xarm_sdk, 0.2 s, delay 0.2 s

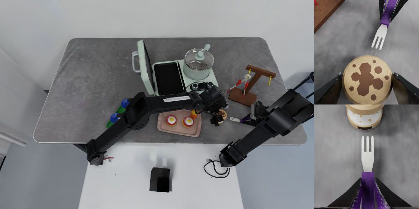R 187 -422 40, 15 51 -85, 96 -27 0, 15. L 216 -297 57, 5 -69 -72, -100 -8 0, 60. Camera -177 5 860, 49 2 -87, 2 -100 -1
right.set_servo_cartesian([186.7, -422.5, 40.3, 179.9, -32.2, 74.2])
right.set_gripper_position(149)
left.set_servo_cartesian([215.9, -297.2, 57.5, 179.6, -44.1, -85.4])
left.set_gripper_position(575)

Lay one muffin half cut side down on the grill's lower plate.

right.set_servo_cartesian([185.2, -431.5, 55.4, 173.7, -23.7, 84.7])
right.set_gripper_position(0)
left.set_servo_cartesian([216.0, -297.2, 58.1, 179.7, -44.2, -85.5])
left.set_gripper_position(542)
